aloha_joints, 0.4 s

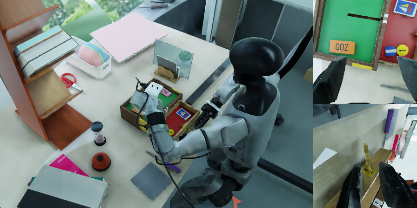R joints -43 -64 80 -39 -50 1 14, 156 15 52, 16 82 -55, 3 55 84, 24. L joints -68 64 -44 -8 -22 49 -71, 310 109 133, 13 -48 -87, -99 -13 -8, 70. Camera -129 679 1012, 38 -52 -76, -81 -59 0
[-1.181, 1.122, -0.762, -0.135, -0.385, 0.849, -1.238, 0.83, -0.754, -1.115, 1.400, -0.674, -0.868, 0.018, 0.240, 0.28]

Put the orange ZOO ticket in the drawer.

[-1.541, 0.636, -1.139, 0.744, -0.072, 0.516, -1.477, 0.83, -0.953, -1.062, 1.161, -0.793, -0.268, 0.268, 0.510, 0.29]
